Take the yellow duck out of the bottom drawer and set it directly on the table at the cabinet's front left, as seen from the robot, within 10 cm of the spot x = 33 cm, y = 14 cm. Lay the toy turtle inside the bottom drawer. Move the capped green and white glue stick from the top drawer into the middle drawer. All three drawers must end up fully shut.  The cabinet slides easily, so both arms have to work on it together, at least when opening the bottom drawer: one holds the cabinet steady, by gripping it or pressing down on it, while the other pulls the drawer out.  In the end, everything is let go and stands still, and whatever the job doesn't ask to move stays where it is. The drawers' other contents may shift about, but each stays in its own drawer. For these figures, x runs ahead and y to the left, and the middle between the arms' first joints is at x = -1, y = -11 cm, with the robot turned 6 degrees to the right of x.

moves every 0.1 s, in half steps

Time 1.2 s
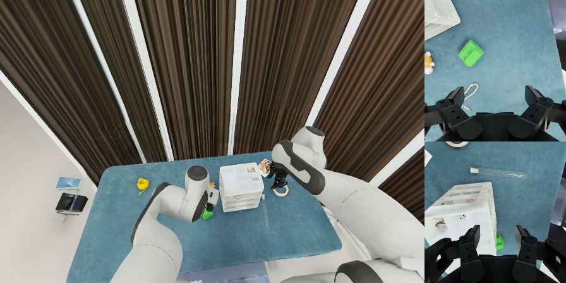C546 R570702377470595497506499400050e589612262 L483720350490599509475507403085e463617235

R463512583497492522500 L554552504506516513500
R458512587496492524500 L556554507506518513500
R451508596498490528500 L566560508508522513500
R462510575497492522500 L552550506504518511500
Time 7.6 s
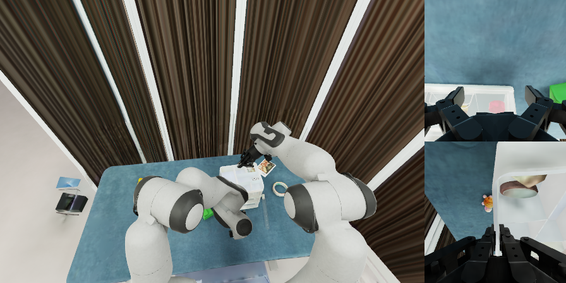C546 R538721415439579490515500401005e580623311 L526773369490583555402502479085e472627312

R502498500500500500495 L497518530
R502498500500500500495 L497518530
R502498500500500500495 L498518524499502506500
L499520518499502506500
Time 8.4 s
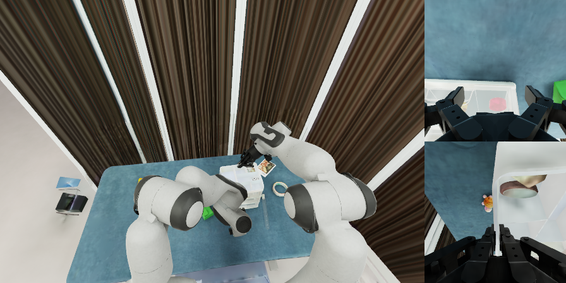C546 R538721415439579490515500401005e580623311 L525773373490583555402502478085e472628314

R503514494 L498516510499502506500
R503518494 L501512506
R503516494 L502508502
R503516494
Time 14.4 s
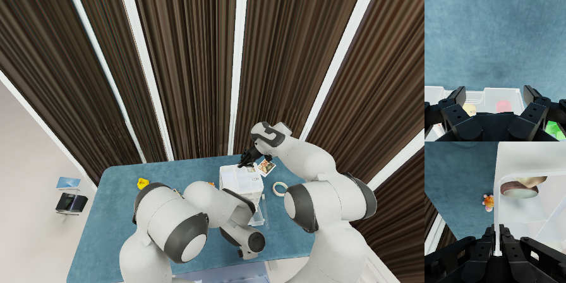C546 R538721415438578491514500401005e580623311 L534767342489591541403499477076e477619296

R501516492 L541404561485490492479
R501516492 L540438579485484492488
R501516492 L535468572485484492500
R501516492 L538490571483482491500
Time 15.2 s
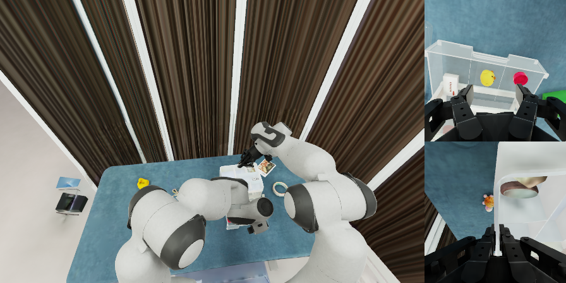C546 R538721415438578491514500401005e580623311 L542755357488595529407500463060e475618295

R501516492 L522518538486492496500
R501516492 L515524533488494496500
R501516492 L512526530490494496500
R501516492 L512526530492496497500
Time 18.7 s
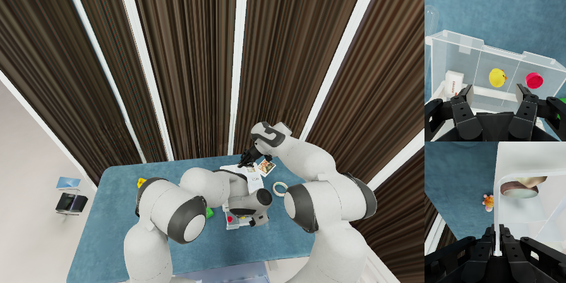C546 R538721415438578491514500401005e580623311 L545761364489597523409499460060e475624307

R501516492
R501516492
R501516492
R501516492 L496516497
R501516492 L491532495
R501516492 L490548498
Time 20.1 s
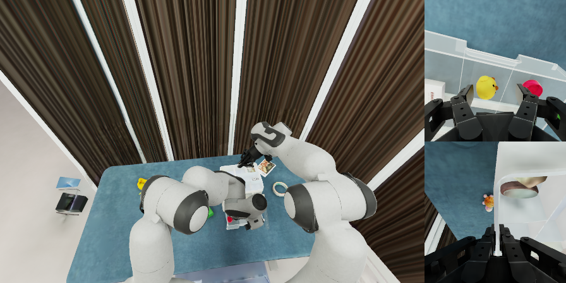C546 R538721415438578491514500401005e580623311 L540771364487596524409498460060e476628312

R501516492 L523518510
R501516492 L521516507
R501516492 L521516507
R501516492 L519516505497500495460
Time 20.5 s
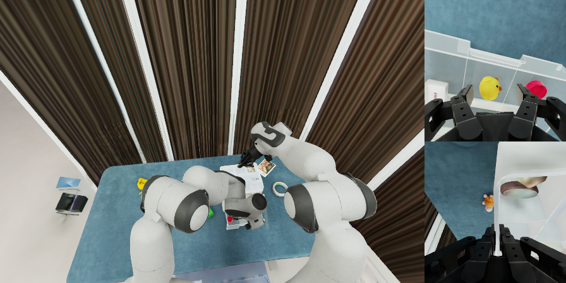C546 R538721415438578491514500401005e580623311 L541772364489597523408499460058e476629313

R501516492 L514514504498500498460
R501516492 L508508503498500500460
R501516492 L504502501500500500460
R501516492 L500498500500500500461
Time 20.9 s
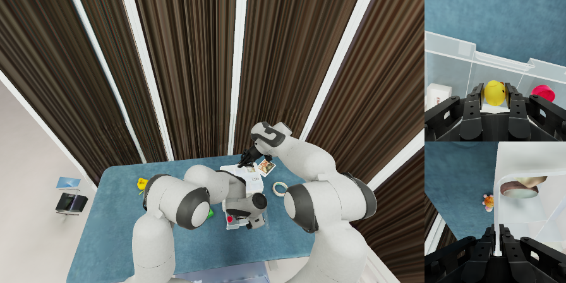C546 R538721415438578491514500401005e580623311 L543774365490597522408500460027e476630316

R501516492 L498494500502500500470
R501516492 L496496497502500500476
R501516492 L496496497502500500476
R501516492 L496496497500500500476
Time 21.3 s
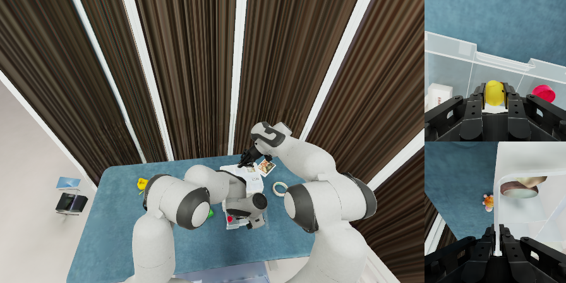C546 R538721415438578491514500401005e580623311 L543773365490597523408500460024e476630316

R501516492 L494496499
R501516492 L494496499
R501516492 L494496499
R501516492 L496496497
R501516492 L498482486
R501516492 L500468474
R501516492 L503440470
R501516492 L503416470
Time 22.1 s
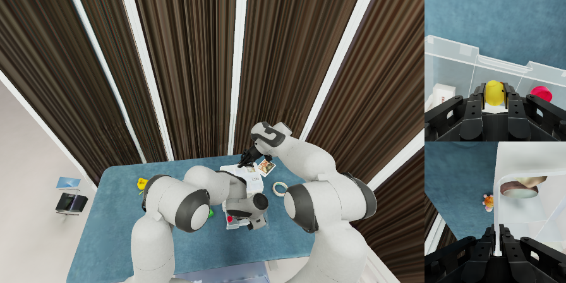C546 R538721415438578491514500401005e580623311 L545770363491597522409501459024e476628313

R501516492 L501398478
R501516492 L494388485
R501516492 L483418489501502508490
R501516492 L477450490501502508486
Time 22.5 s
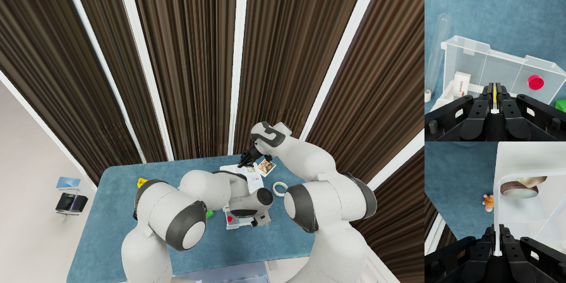C546 R538721415438578491514500401005e580623311 L547756362492597524409503459003e475621302

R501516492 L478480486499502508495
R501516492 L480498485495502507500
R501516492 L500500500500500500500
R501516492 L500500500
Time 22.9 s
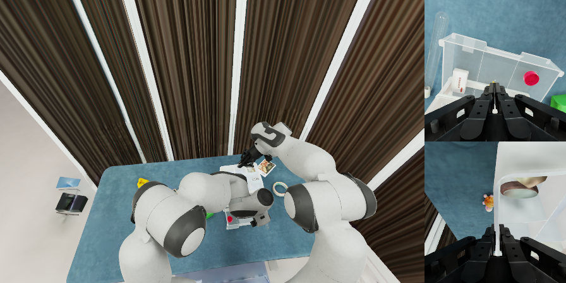C546 R538721415438578491514500401005e580623311 L546755362491596525409502459001e475620299

R501516492
R501516492
R501516492
R501516492
R501516492 L496510510514506504540
R501516492 L491520517527510510540
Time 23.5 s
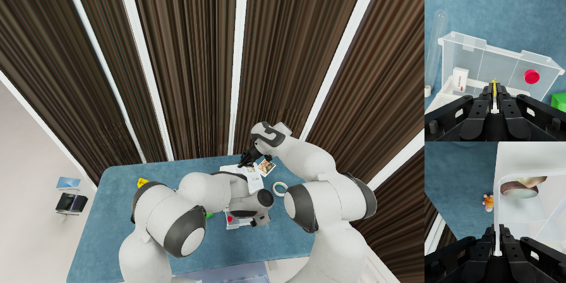C546 R538721415438578491514500401005e580623311 L545755363491595529408503461009e475620300

R501516492 L487532520536514514540
R501516492 L487540516540514516540
R501516492 L494544515532512515534
R501516492 L495544519526508512526
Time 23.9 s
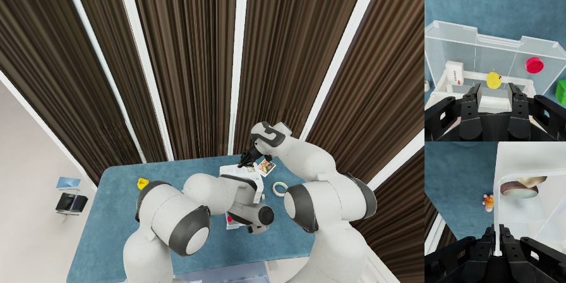C546 R538721415438578491514500401005e580623311 L543758365487587547405503469042e478621301

R501516492 L499534518517504509518
R501516492 L501530522515502508510
R501516492 L502528525513502506500
R501516492 L506526527515502506500
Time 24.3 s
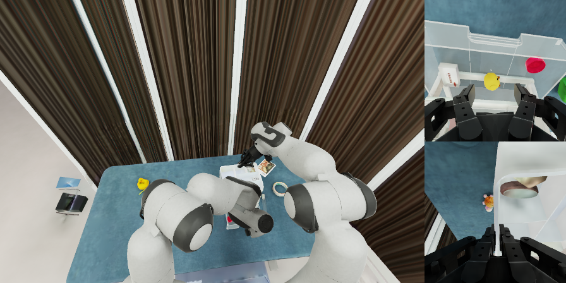C546 R538721415438578491514500401005e580623311 L541762367486584553404502472056e480623303

R501516492 L508522524512500504500
R501516492 L509524522511500506500
R501516492 L508524524511502506500
R501516492 L508526524513502506500
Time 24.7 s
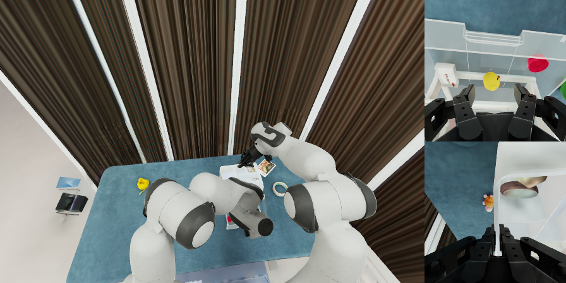C546 R538721415438578491514500401005e580623311 L541763368485581557404501474056e481624305

R501516492 L508526524512502504500
R501516492 L509522520510500504500
R501516492 L511518518508500503500
R501516492 L512514516506498503500
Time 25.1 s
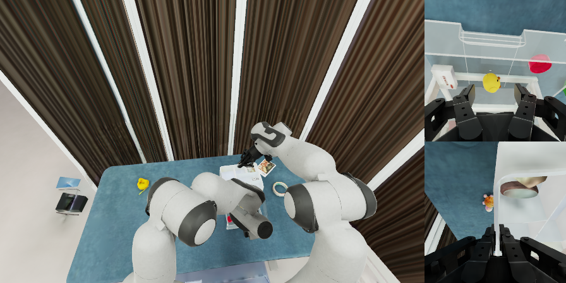C546 R538721415438578491514500401005e580623311 L541765369485579559403500475056e482625307

R501516492 L512512516
R501516492 L510510516
R501516492 L508510513
R501516492 L508510511
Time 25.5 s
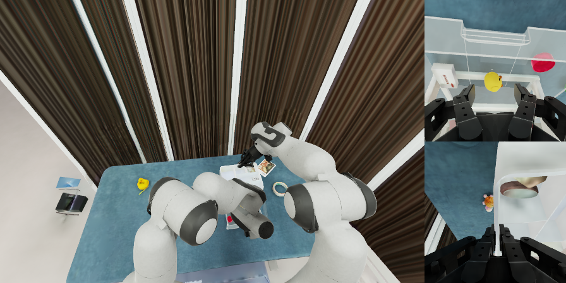C546 R538721415438578491514500401005e580623311 L541766370484578560403500474056e483626307

R501516492 L507510507
R501516492 L503506505
R501516492
R501516492
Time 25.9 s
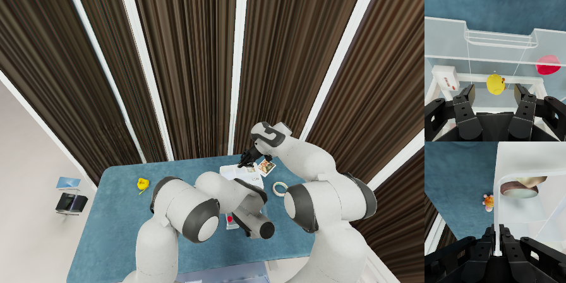C546 R538721415438578491514500401005e580623311 L542767371483578561404500474056e484628309

R501516492 L498496500
R501516492 L498496498
R501516492 L498496498
R501516492 L498496498
R501516492 L498496498
R501516492 L498496498
R501516492 L498496498
R501516492 L498496498
R501516492 L498496498
R501516492 L498496498
R501516492 L498496498
R501516492 L498496498
R501516492 L498496498
R501516492 L498496498
R501516492 L498498498
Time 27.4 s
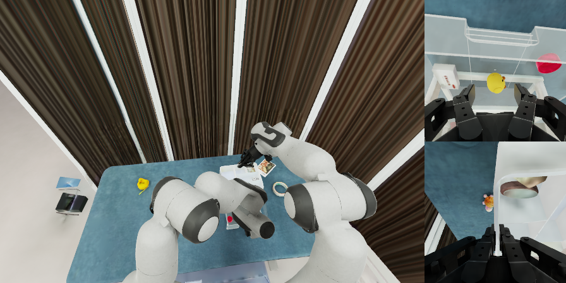C546 R538721415438578491514500401005e580623311 L542767371483578561404500474056e484627309

R501516492 L499500496
R501516492
R501516492
R501516492
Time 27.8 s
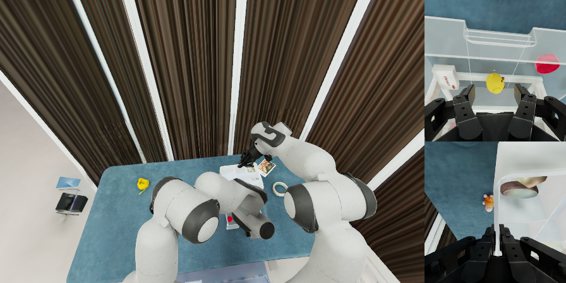C546 R538721415438578491514500401005e580623311 L542767371483578561403500474056e483627309

R501516492
R501516492
R501516492 L499508508500498498500
R501516492 L496516516502496498500
R501516492 L495524519
R501516492 L492530525502494500500
R501516492 L492536525
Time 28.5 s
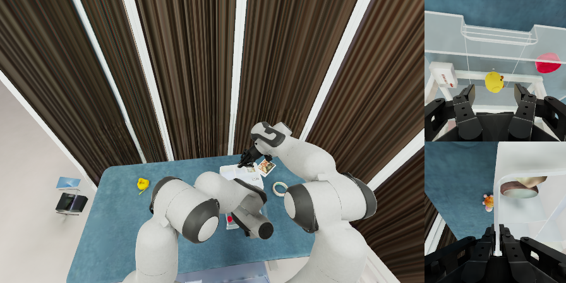C546 R538721415438578491514500401005e580623311 L541767372483577562404501473056e483628309

R501516492 L496540526
R501516492 L500540528
R501516492 L504540529
R501516492 L504534527
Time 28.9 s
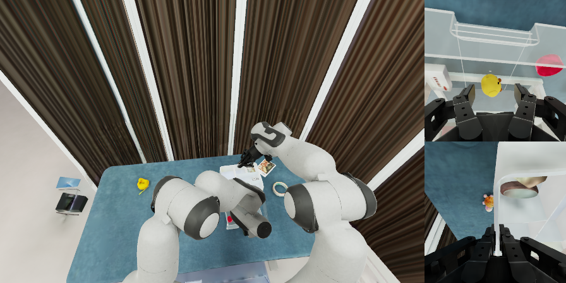C546 R538721415438578491514500401005e580623311 L539770374483577562404501472056e484629311

R501516492 L507530521
R501516492 L507524519
R501516492 L507522517
R501516492 L508520515
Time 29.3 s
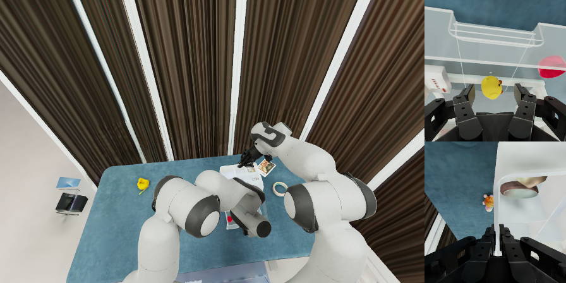C546 R538721415438578491514500401005e580623311 L540771374483577562404501472056e484630313

R501516492 L506520515
R501516492 L506518513500498502460
R501516492 L505516509500500502460
R501516492 L505508505500500500460
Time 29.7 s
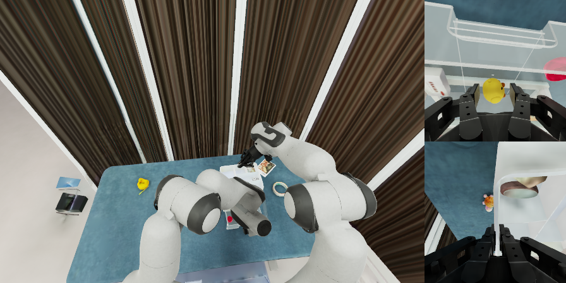C546 R538721415438578491514500401005e580623311 L540773376482577561404500471039e485632315

R501516492 L504502501500502500460
R501516492 L503498496500500500465
R501516492 L501500494500500500474
R501516492 L501500494500500500475
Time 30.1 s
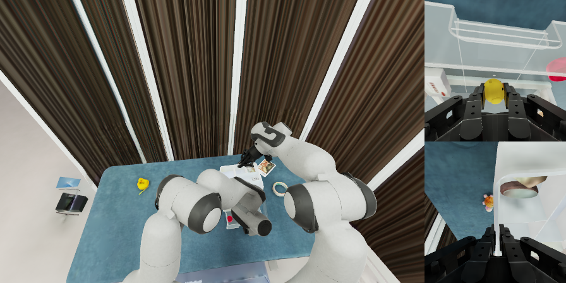C546 R538721415438578491514500401005e580623311 L540773377481576562404500471025e485633315

R501516492 L501500494500500500475
R501516492 L501500494498500500475
R501516492 L501500494
R501516492 L501500494
R501516492 L501500494
R501516492 L501500494
R501516492 L504488484
R501516492 L506476475
R501516492 L506458462494500499490
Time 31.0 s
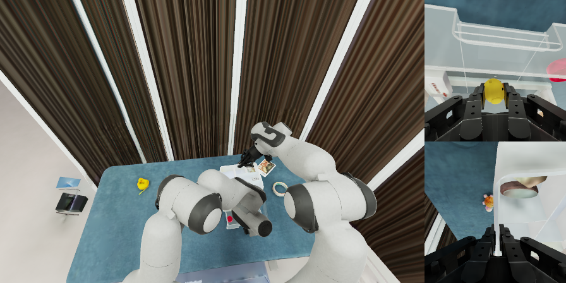C546 R538721415438578491514500401005e580623311 L541773376482577562404500471025e485632314

R501516492 L501442454490498500490
R501516492 L490420450479498503490
R501516492 L477404450473498506490
R501516492 L467394452467500507490
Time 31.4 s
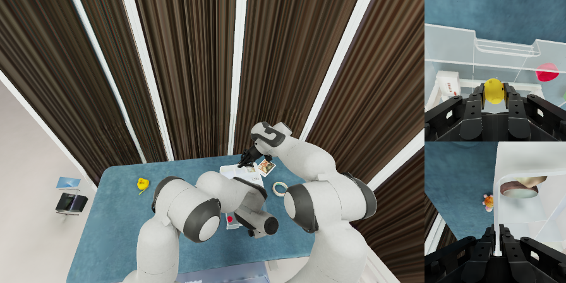C546 R538721415438578491514500401005e580623311 L544766368480583552405497469025e484627308

R501516492 L461390453465500507490
R501516492 L461416468477502505490
R501516492 L464444482488504502490
R501516492 L468472487495504503490
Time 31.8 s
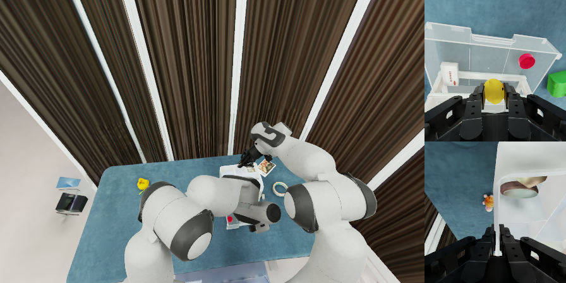C546 R538721415438578491514500401005e580623311 L542755364479588543405492468025e480621299

R501516492 L474488488495502503490
R501516492 L477494490
R501516492 L481492493
R501516492 L484488498
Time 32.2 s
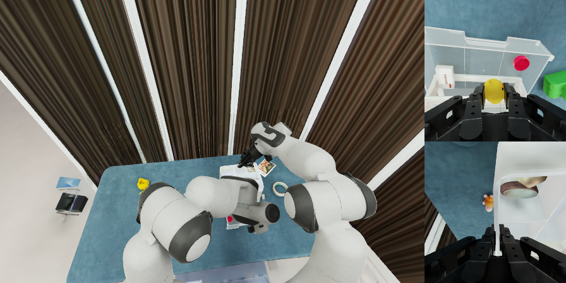C546 R538721415438578491514500401005e580623311 L540756363478589541405491469025e479620297

R501516492 L488488500
R501516492 L494490501
R501516492 L498494500
R501516492
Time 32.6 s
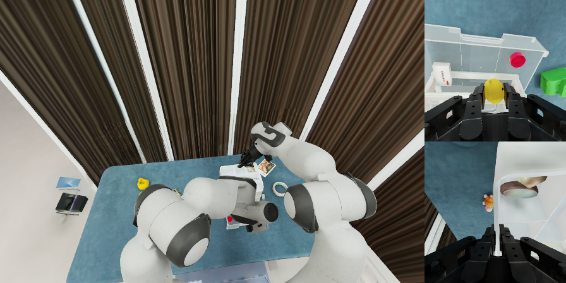C546 R538721415438578491514500401005e580623311 L539754363478588541405490469025e478619295

R501516492
R501516492 L502504498
R501516492 L502504500
R501516492 L502504500
R501516492 L502504500
R501516492 L502504500
R501516492 L502504500
R501516492 L502504500
R501516492 L502504500
R501516492 L502504500
R501516492 L502504500
R501516492 L502504500
R501516492
R501516492
R501516492
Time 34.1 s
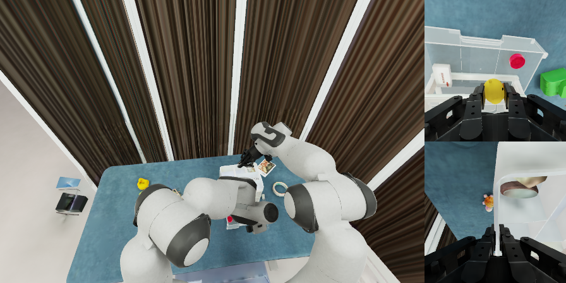C546 R538721415438578491514500401005e580623311 L539754363478588541405490470025e478619295

R501516492
R501516492 L503498505
R501516492 L503498505
R501516492 L474496496491492495490
R501516492 L445494487479486491490
R501516492 L433492486477486492490
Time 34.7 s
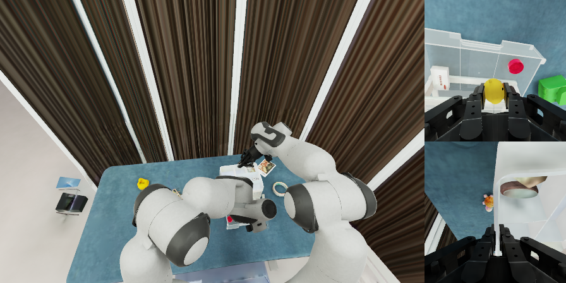C546 R538721415438578491514500401005e580623311 L537755361479592534407491465025e477618295

R501516492 L409484484477484492490
R501516492 L398478476475484492490
R501516492 L409478474479486493490
R501516492 L403476471479486493490
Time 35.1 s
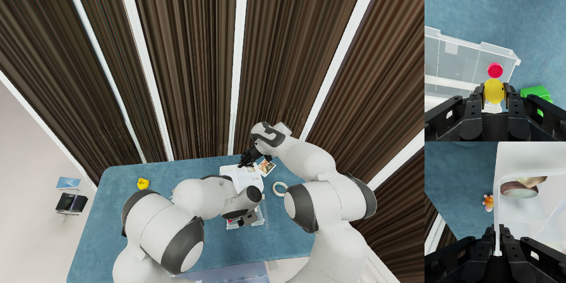C546 R538721415438578491514500401005e580623311 L526755360482597517411491456025e474616290

R501516492 L400476468479486493490
R501516492 L412480470481488493490
R501516492 L405482473479488493490
R501516492 L399484470477486492490
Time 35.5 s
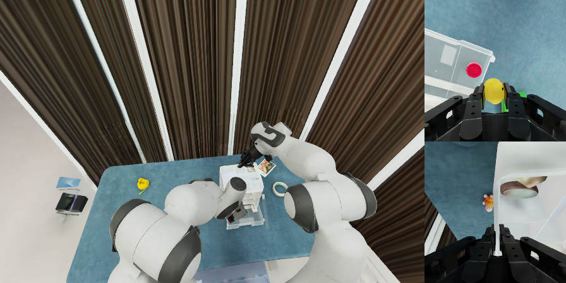C546 R538721415438578491514500401005e580623311 L515753357487599503415490449025e472614283

R501516492 L409486472479488495490
R501516492 L403488471477488490490
R501516492 L401490470476486486490
R501516492 L419492471482490487490
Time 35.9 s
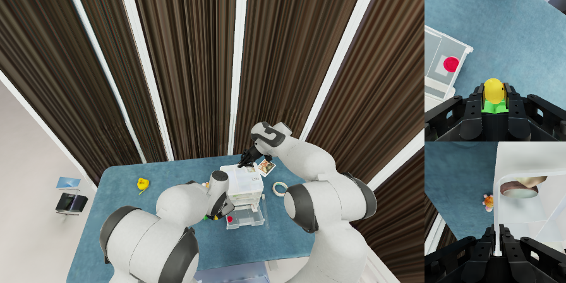C546 R538721415438578491514500401005e580623311 L502753355494599490419489442025e470613280

R501516492 L415496475485488479490
R501516492 L413498472486486472490
R501516492 L429496473490490476490
R501516492 L421498476488490474490
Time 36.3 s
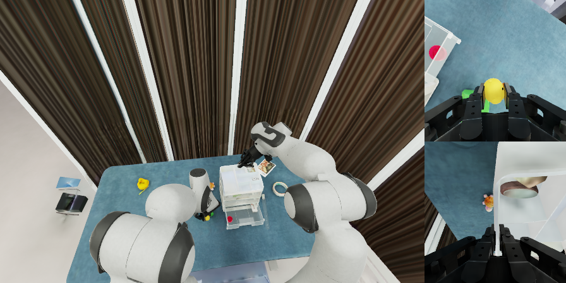C546 R538721415438578491514500401005e580623311 L491754354508598484424496435025e467613279

R501516492 L421498476488488470490
R501516492 L441498479490492474490
R501516492 L432500479490490470490
R501516492 L430504479487488466490
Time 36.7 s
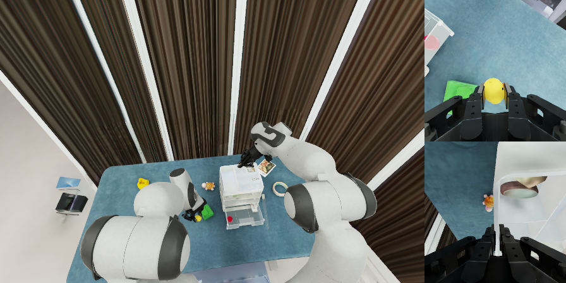C546 R538721415438578491514500401005e580623311 L480754353523595480430502429025e464613280

R501516492 L446504482490492472490
R501516492 L438508484489490468490
R501516492 L437510490487488464490
R501516492 L454508495489490468490
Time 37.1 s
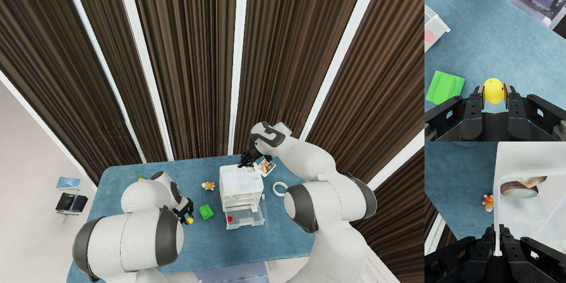C546 R538721415438578491514500401005e580623311 L469755350538590478437508423025e460613283

R501516492 L443510501489488464490
R501516492 L439510503488486460490
R501516492 L455508503489490466490
R501516492 L453518505487488464490
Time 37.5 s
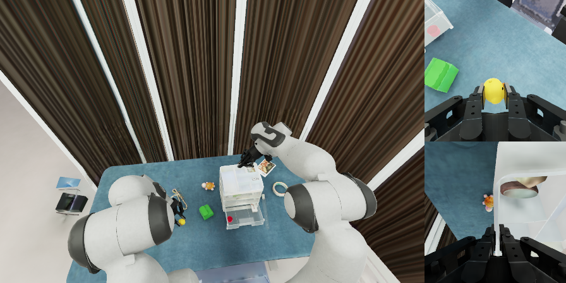C546 R538721415438578491514500401005e580623311 L459757350552582477445512417025e453616290

R501516492 L457526505486486459490
R501516492 L470540508480484456490
R501516492 L478554509477482454490
R501516492 L492546511483488465490
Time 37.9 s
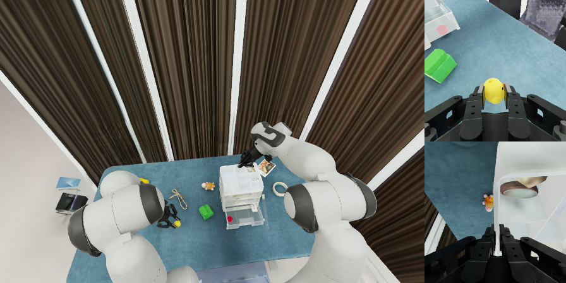C546 R538721415438578491514500401005e580623311 L453762349568569476456511411025e444621301

R501516492 L504546513485492467490
R501516492 L512540514486492472490
R501516492 L512532514488492472490
R501516492 L510526512490492474490
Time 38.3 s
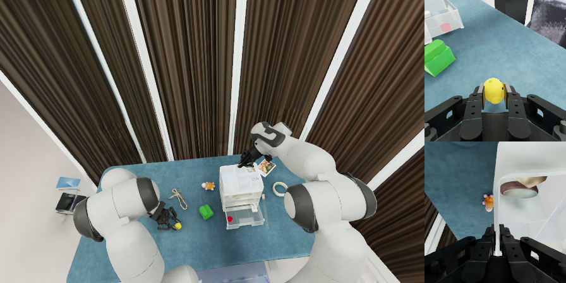C546 R538721415438578491514500401005e580623311 L453770349576560474462508408025e438629311

R501516492 L506516511495494479490
R501516492 L504510511499498484490
R501516492 L506506511502500488490
R501516492 L506502511504500490490
